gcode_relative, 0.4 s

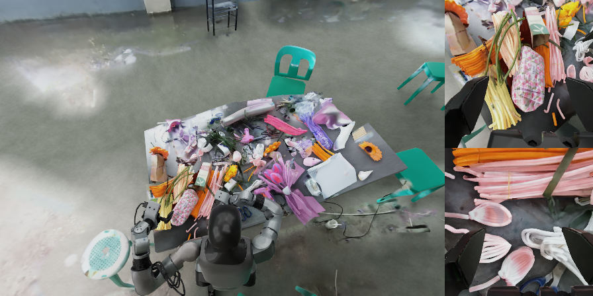R 244 30 86, 15 49 -86, 94 -34 -3, 81. L 152 288 256, 75 -27 -60, -32 -95 3, 82. Camera -109 14 1199, 54 3 -84, 6 -100 0

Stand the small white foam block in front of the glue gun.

T1 G91 G1 X37.9 Y-29.4 Z-3.6 A2.5 B-0.9 C-7.5 S81.3
T2 G91 G1 X0.0 Y0.0 Z0.0 A0.0 B0.0 C0.0 S81.8
